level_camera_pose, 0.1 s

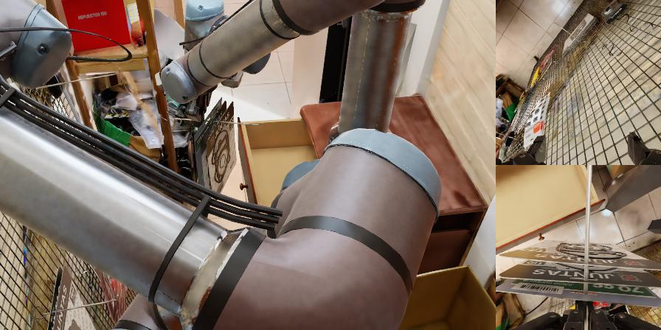R -117 828 990, -11 99 3, -28 0 -96, 5. L -412 470 605, -36 88 32, -66 0 -75, 88. Camera 1075, 0 70 71, 100 0 0
R471707497489599503472500404005 L397618401464588532434500425088

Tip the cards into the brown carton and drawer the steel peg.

R498705506491599504459500409000
